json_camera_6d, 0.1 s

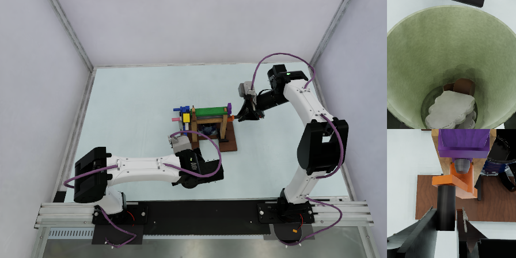R 175 -46 925, -84 32 43, -7 -86 50, 13. L -24 153 904, -13 -13 98, 95 -30 8, 74. Camera 961, -3 -50 -87
{"right": {"position": [0.175, -0.046, 0.925], "rotation": [-0.535, -0.391, -0.749, -0.071, -0.863, 0.501], "gripper": 0.013}, "left": {"position": [-0.024, 0.153, 0.904], "rotation": [-0.281, -0.947, -0.159, 0.952, -0.296, 0.083], "gripper": 0.074}}

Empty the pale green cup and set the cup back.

{"right": {"position": [0.175, -0.046, 0.925], "rotation": [-0.535, -0.391, -0.749, -0.071, -0.863, 0.501], "gripper": 0.000}, "left": {"position": [-0.075, 0.128, 0.884], "rotation": [-0.415, -0.908, -0.048, 0.892, -0.417, 0.172], "gripper": 0.050}}
